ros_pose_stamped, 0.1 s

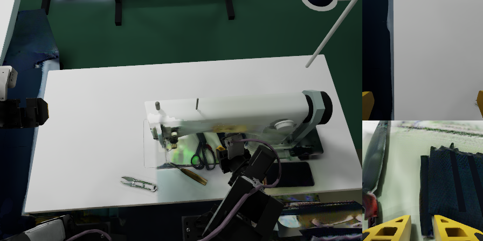R 249 -269 13, 77 24 -59, 28 -96 -2, 19. L 276 259 309, 48 0 -88, -2 -100 0, 94. Camera -29 -103 885, 41 -3 -91, -7 -100 0
right_pose: {position: {x: 0.2489, y: -0.2690, z: 0.0131}, orientation: {x: -0.882, y: -0.121, z: -0.449, w: 0.074}}
right_gripper: {position: 0.0193}
left_pose: {position: {x: 0.2762, y: 0.2590, z: 0.3093}, orientation: {x: -0.969, y: 0.009, z: -0.246, w: 0.000}}
left_gripper: {position: 0.0940}

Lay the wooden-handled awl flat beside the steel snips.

right_pose: {position: {x: 0.2471, y: -0.2712, z: 0.0083}, orientation: {x: -0.889, y: -0.114, z: -0.438, w: 0.067}}
right_gripper: {position: 0.0023}
left_pose: {position: {x: 0.2763, y: 0.2590, z: 0.3096}, orientation: {x: -0.969, y: 0.009, z: -0.246, w: 0.000}}
